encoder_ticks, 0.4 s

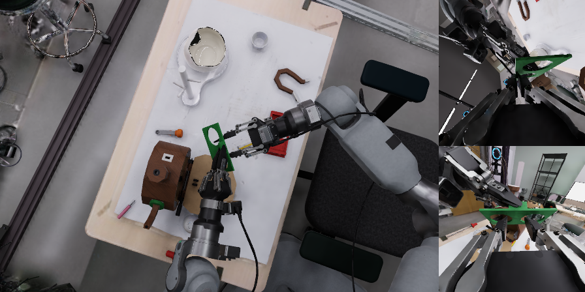R joints 102 -34 -129 90 46 5 -68, 457 -317 243, 55 82 -17, 83 -52 18, 39. L joints -9 -75 64 -104 54 19 22, 450 -315 277, 47 -87 -17, 42 39 -82, 5. Camera 399 -233 1037, 8 -11 -99, -78 -62 1
3208,1665,582,3076,2575,2106,1270,39,1941,1190,2772,860,2661,2261,2294,5

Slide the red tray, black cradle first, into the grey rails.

3177,1666,627,3062,2586,2112,1236,40,1917,1213,2785,830,2684,2246,2305,0
